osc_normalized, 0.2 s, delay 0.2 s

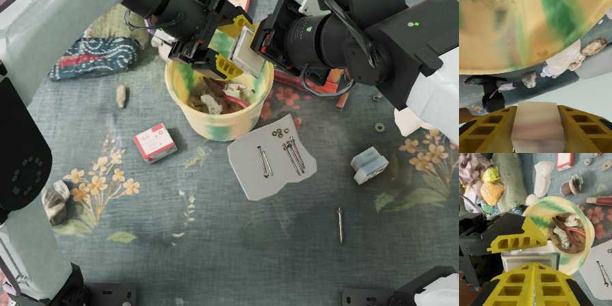R 328 -30 240, 48 53 -69, -9 -76 -65, 0. L 338 0 200, -15 -76 -63, 86 -41 29, 38. Camera -6 -7 690, 37 4 -93, 3 -100 -3

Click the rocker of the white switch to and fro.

[-0.052, -0.003, 0.020, 0.006, -0.005, 0.011, 0.12, 0.003, 0.001, 0.002, 0.000, 0.000, 0.000, 0.51]
